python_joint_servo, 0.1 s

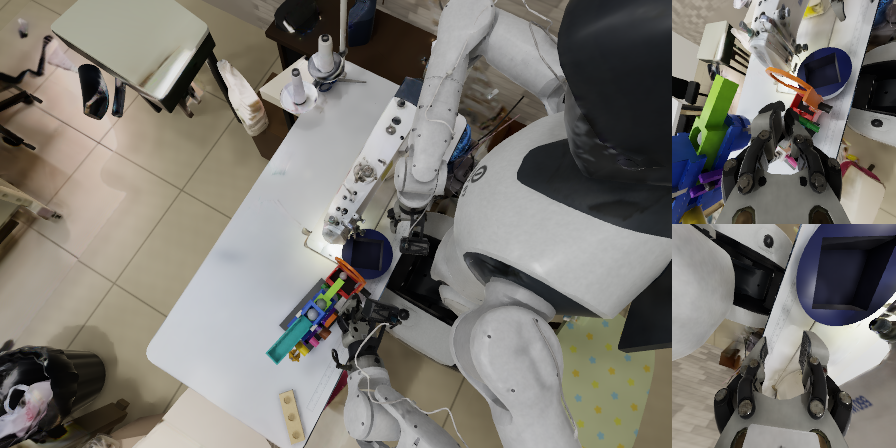R joints 3 -73 -24 -118 -15 -8 60, 176 28 129, -16 20 -97, 91 41 -7, 45. L joints -8 46 39 -135 95 -29 28, 207 283 237, 53 -66 -54, -83 -28 -48, 0. Camera 237 308 1017, 12 -21 -97, -87 -50 0
right.servo_j([0.058, -1.276, -0.419, -2.067, -0.265, -0.144, 1.043])
right.gripper.move(0.045)
left.servo_j([-0.148, 0.809, 0.680, -2.364, 1.660, -0.514, 0.490])
left.gripper.move(0.000)

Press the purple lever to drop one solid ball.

right.gripper.move(0.046)
left.servo_j([-0.156, 0.793, 0.710, -2.347, 1.672, -0.496, 0.482])
